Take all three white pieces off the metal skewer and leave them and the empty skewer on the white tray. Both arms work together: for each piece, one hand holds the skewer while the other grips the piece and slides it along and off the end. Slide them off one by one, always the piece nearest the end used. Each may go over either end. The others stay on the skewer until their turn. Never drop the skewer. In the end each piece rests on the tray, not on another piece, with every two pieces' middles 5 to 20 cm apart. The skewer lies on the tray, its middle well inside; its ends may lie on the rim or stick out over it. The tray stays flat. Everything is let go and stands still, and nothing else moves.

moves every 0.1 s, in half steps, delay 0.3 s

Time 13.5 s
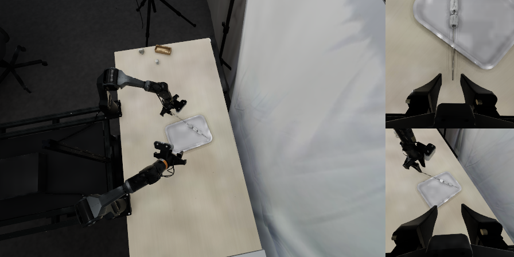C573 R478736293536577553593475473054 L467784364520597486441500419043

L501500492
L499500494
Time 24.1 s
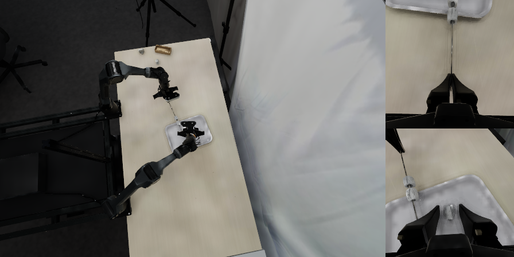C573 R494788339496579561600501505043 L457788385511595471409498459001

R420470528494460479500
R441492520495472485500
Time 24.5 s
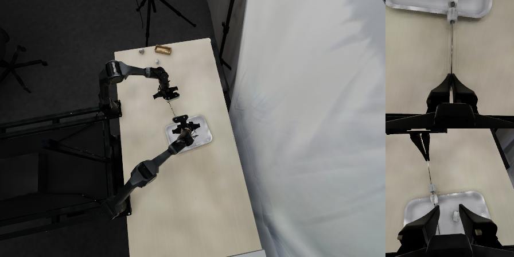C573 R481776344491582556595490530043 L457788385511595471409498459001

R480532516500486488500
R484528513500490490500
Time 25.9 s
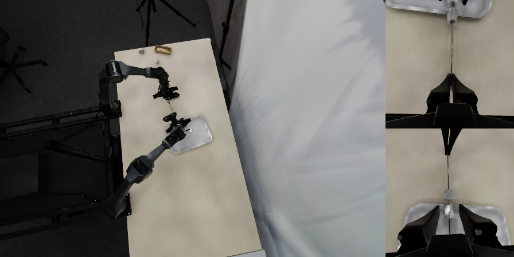C573 R474788348490584553589484542043 L457788385511595471409498459001

R500506502
R500504502
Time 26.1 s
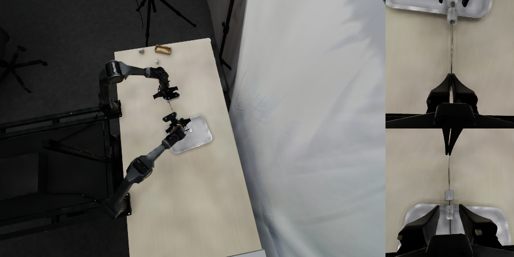C573 R474788348490584553589484542043 L457788385511595471409498459001

hold
hold
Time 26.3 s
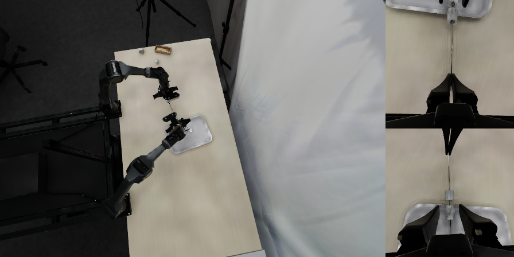C573 R474788349490584554589484542043 L457788385511595471409498459001

hold
hold
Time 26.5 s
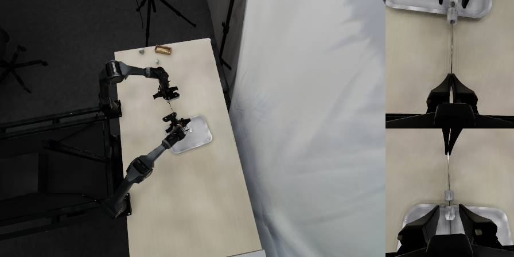C573 R474788349490584554589484542043 L457788385511595471409498459001

hold
R500502500500500500467
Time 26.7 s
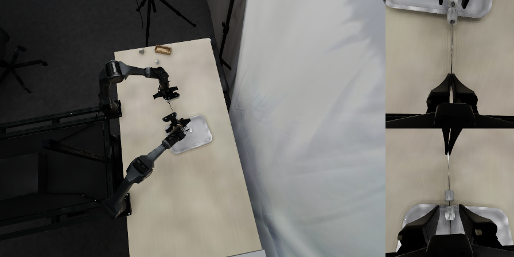C573 R474788349490584554589484542043 L457788385511595471409498459001

R500500500500500500467
R500500500500500500481
R500500498500500500490
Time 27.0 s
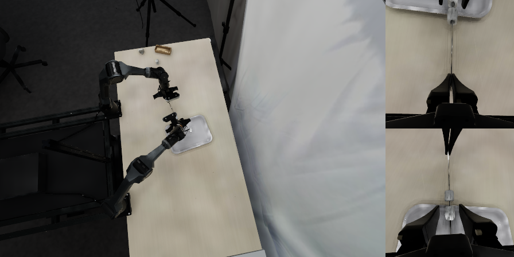C573 R474788349490584554589484542029 L457788385511595471409498459001

R500500500500500500491
R500500500500500500491
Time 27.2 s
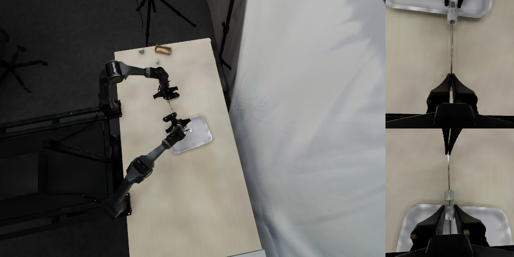C573 R474788349490584554589484542020 L457788385511595471409498459001

R507496483
R515494467
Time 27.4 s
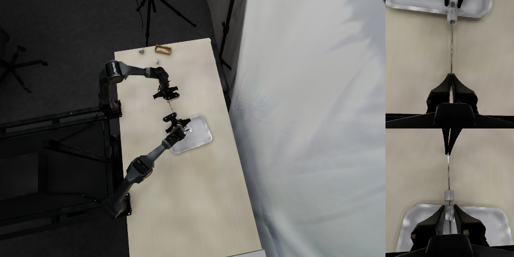C573 R474789349490583554589483542020 L457788385511595471409498459001

R526494441
R537494422
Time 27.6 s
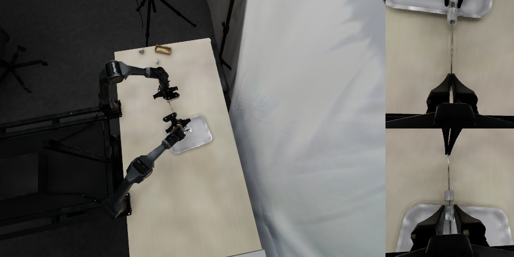C573 R474789349490583554589483542020 L457788385511595471409498459001

R534494437
R534490437
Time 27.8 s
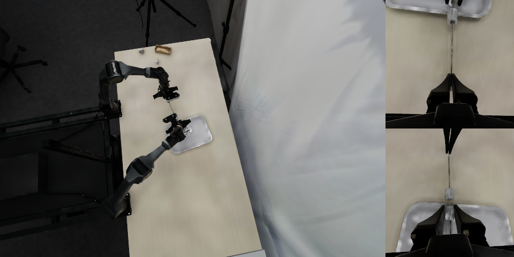C573 R475789345490583554589484542020 L457788385511595471409498459001

R535488435
R529486446
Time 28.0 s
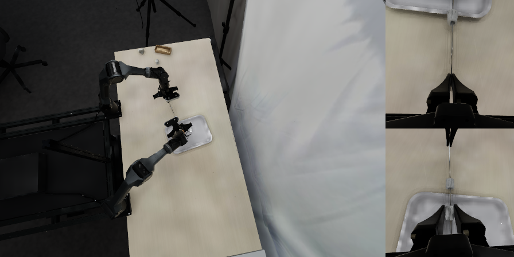C573 R478789339489584553590485542020 L457788385511595471409498459001

R534486439
R535486433
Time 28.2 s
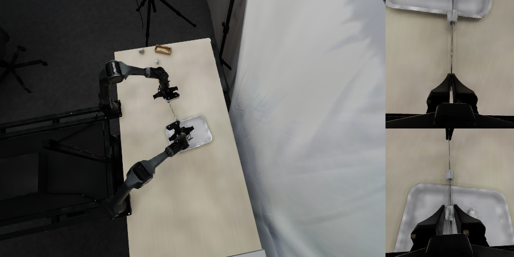C573 R479790334489584554589485542020 L457788385511595471409498459001

R529484444
R532484442
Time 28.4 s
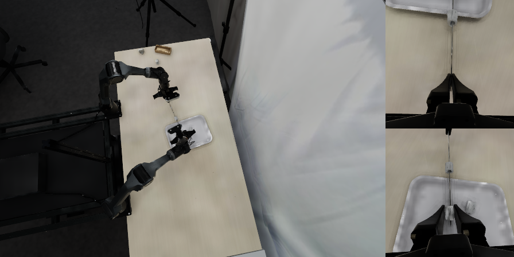C573 R483790328489584554590485542020 L457788385511595471409498459001

R531484436
R533488454503502504490
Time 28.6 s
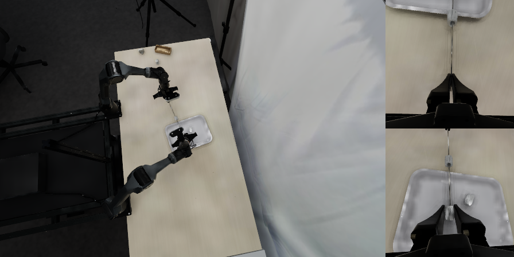C573 R486790323491584554590484541020 L457788385511595471409498459001

R536490473503508508490
R539494503504518513490
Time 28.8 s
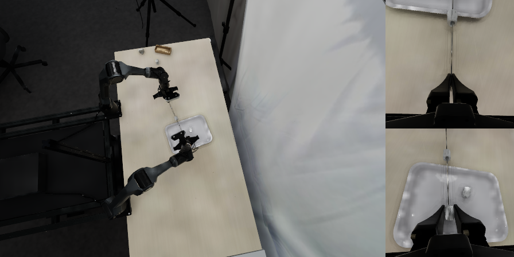C573 R488789318491583554590483541020 L457788385511595471409498459001

R538500520507528519490
R527502518505524517490
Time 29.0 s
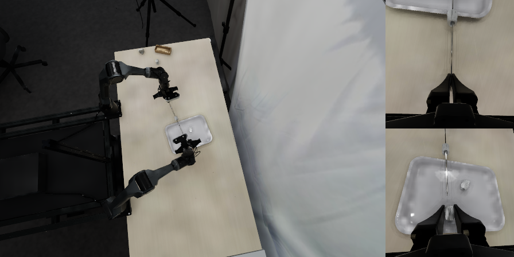C573 R491789316491583555590484540020 L457788385511595471409498459001

R523504516505522517490
R523504514505520515490
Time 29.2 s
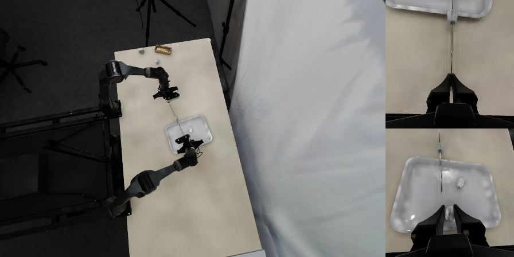C573 R494789318491582557593487534020 L457788385511595471409498459001

R523504514505520515490
R518502511504518513490
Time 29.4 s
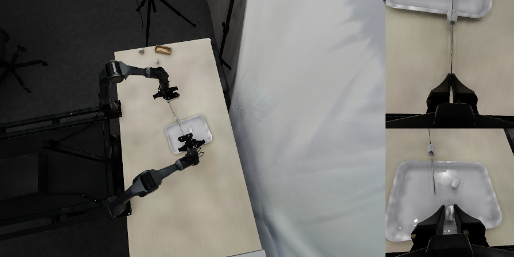C573 R495791320491581558596490528020 L457788385511595471409498459001

R514502508504516511490
R511504504504516511490
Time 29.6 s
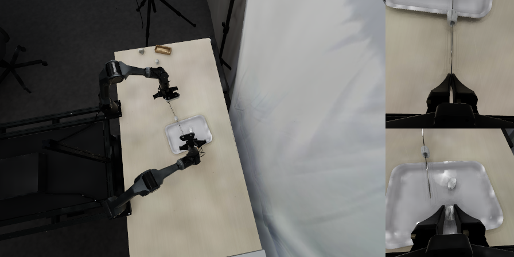C573 R497792321492580559597494522020 L457788385511595471409498459001

R511506504506518511490
R513504504506516509490
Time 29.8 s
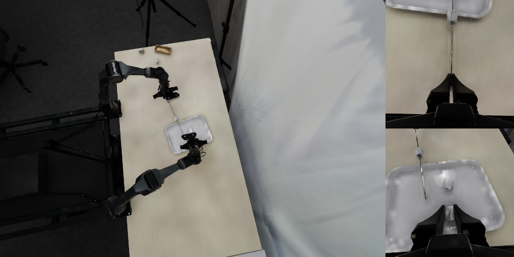C573 R498793322492579560598497518020 L457788385511595471409498459001

R513504502503512506490
R512506500501508504490
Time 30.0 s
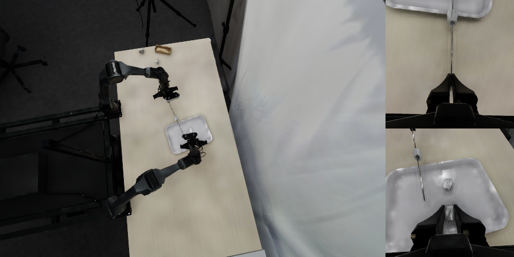C573 R497794323491579561599500515020 L457788385511595471409498459001

R512502498500506502525
R510502498500504502525
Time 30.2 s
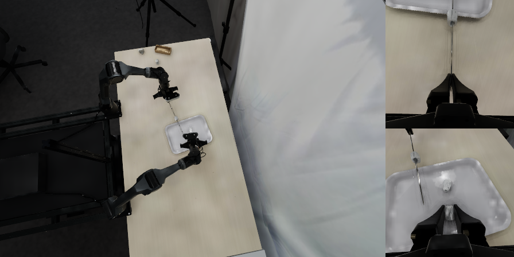C573 R498794323491578562599502512020 L457788385511595471409498459001

R510500496500504500516
R510496496
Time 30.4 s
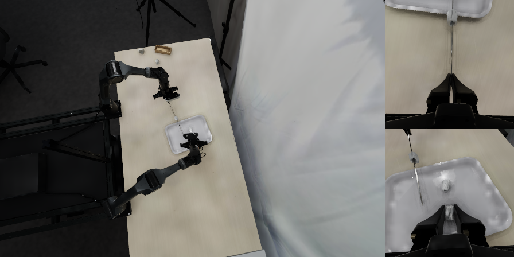C573 R498795323491578562599503511035 L457788385511595471409498459001

R510494496
R508494497
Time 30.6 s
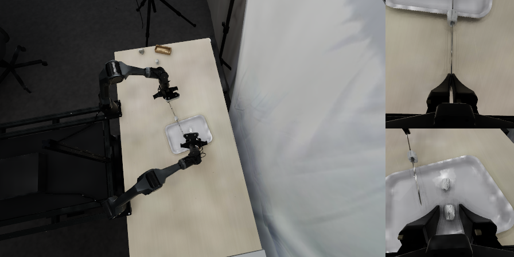C573 R498795323491578562599503511044 L457788385511595471409498459001

R508494497
R506496497
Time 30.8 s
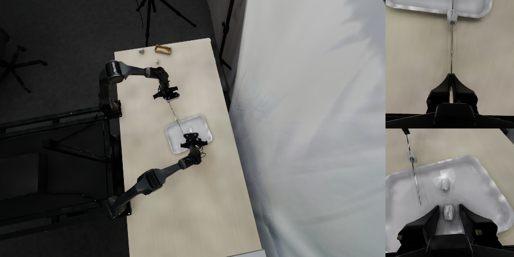C573 R498795323492578562599503510044 L457788385511595471409498459001

R504496499
R504496499
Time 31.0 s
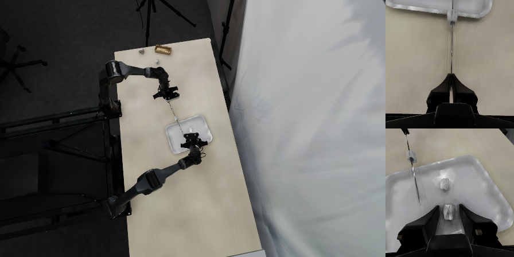C573 R498795323492578562599503510044 L457788385511595471409498459001

R502496502
R502496502
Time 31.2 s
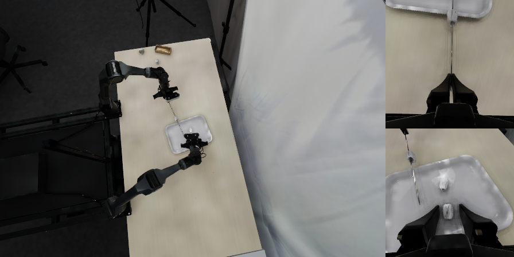C573 R499795323492578562600503509044 L457788385511595471409498459001

R502496502
hold
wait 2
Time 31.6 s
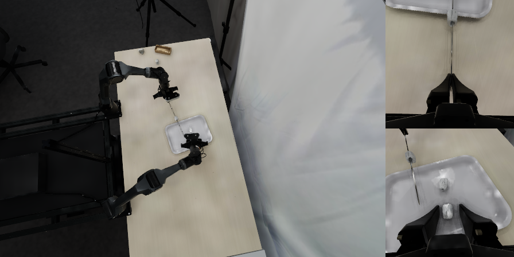C573 R499795323492578563600503509044 L457788385511595471409498459001

hold
R494472503500498500500
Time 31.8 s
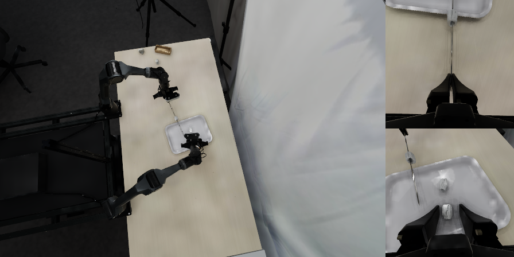C573 R499795323493578563600503509044 L457788385511595471409498459001

R491444508
R471414529499488492500
R448398550496476487500
R434418564495472485500
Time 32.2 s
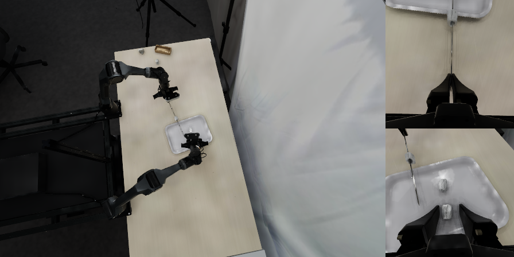C573 R500792323493578563600502508044 L457788385511595471409498459001

R425444568494474487500
R428464565494476489500
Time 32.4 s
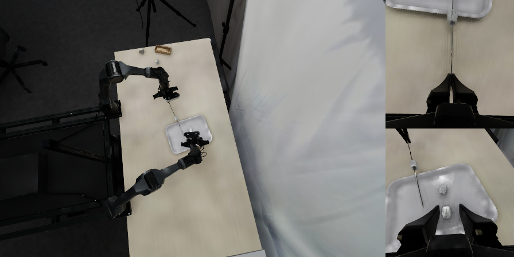C573 R497782327494578562599497514044 L457788385511595471409498459001

R450480541495484493500
R453490543495484493500
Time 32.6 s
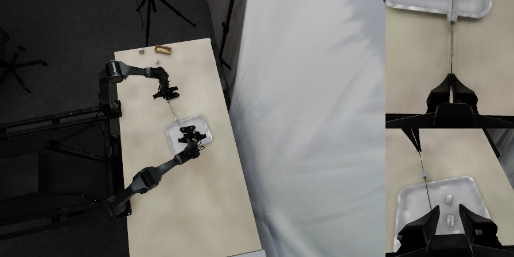C573 R493778332493579561598494520044 L457788385511595471409498459001

R449496547495484493500
R439498559494482491500
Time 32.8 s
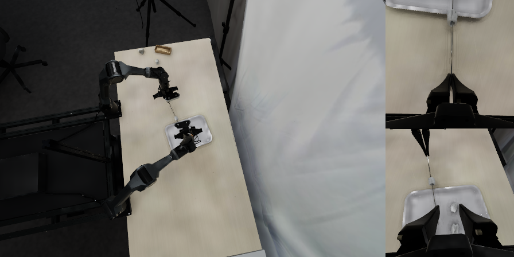C573 R488776337492580559596491526044 L457788385511595471409498459001

R449508545495486495500
R449526543493486495500
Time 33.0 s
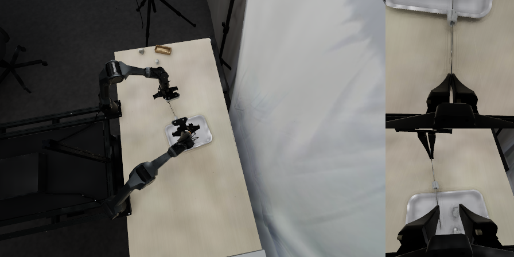C573 R486774340493581559595488528044 L457788385511595471409498459001

R453538545493488495500
R455542544493488495500
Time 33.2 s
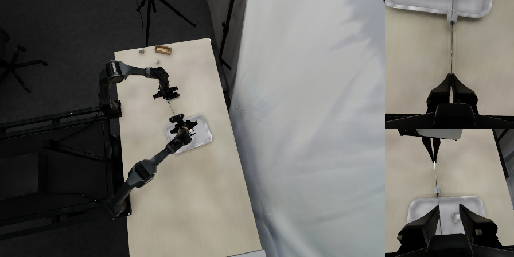C573 R480774346492582557593486534044 L457788385511595471409498459001

R462536539495490497500
R471538531498494498500
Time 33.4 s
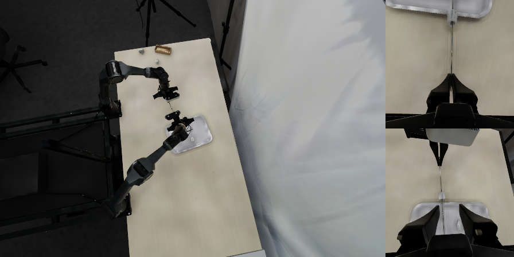C573 R478776348491583556592485537044 L457788385511595471409498459001

R479538522
R490538514
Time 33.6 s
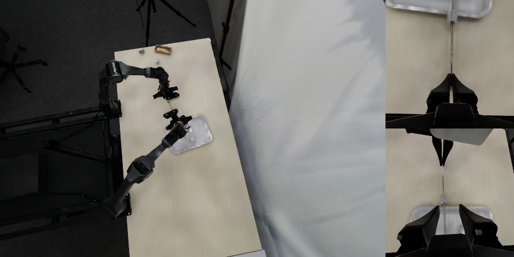C573 R474779352490583554590484540044 L457788385511595471409498459001

R493536509
R491536508
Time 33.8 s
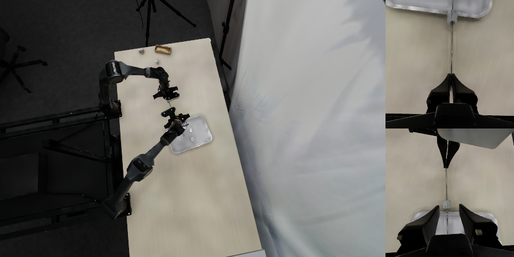C573 R472781354490584554590484541044 L457788385511595471409498459001

R487536508
R485534507
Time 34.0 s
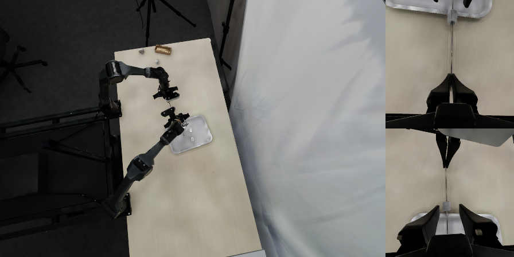C573 R472782355491583555590484540044 L457788385511595471409498459001

R487532506
R487532506
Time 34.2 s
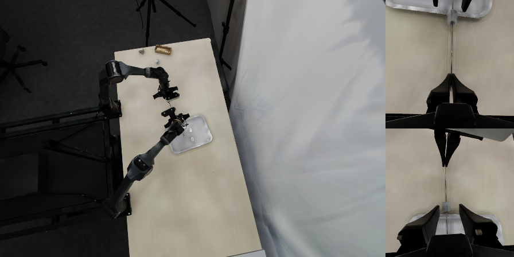C573 R473784355491583554590484540044 L457788385511595471409498459001

R487526506
R489522504
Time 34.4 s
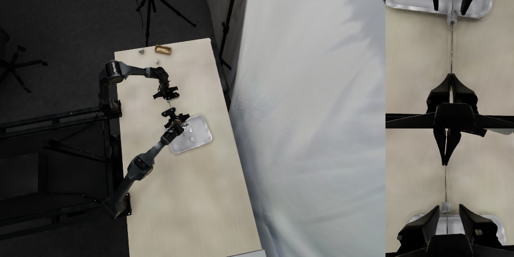C573 R472785355491584554590484539044 L457788385511595471409498459001

R489518504
R489516504
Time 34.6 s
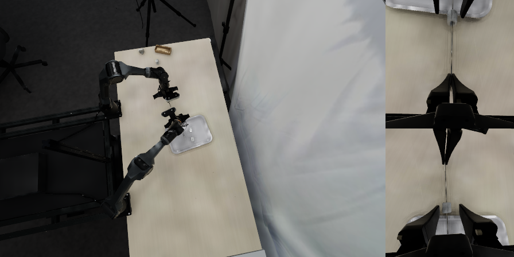C573 R472786355491584554590484539044 L457788385511595471409498459001

R488514502
R490512502
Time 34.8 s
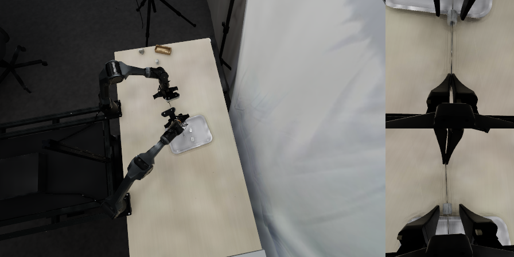C573 R472787356491584554590484540044 L457788385511595471409498459001

R492512501
R494506501
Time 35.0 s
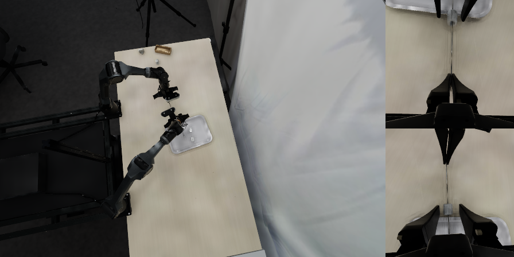C573 R471787356491584554590484540044 L457788385511595471409498459001

R496504501
hold
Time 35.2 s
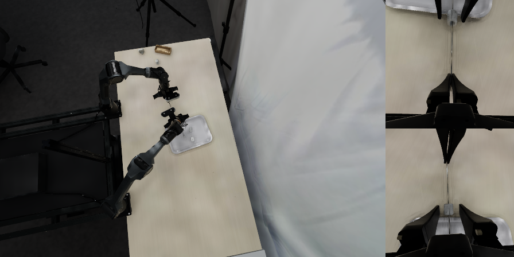C573 R471788356491584554590484540044 L457788385511595471409498459001

hold
hold
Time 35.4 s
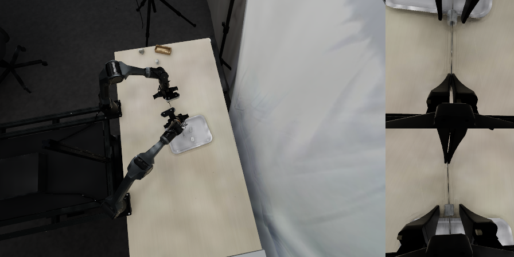C573 R471788356490584554590484541044 L457788385511595471409498459001

hold
hold
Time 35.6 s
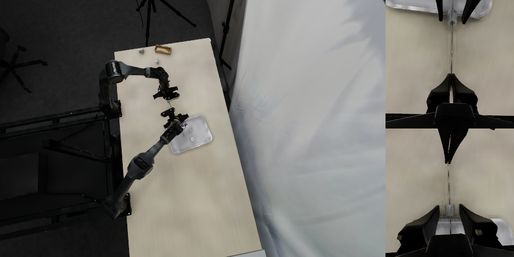C573 R470788356490584554590485541044 L457788385511595471409498459001

hold
R500500500500500500466
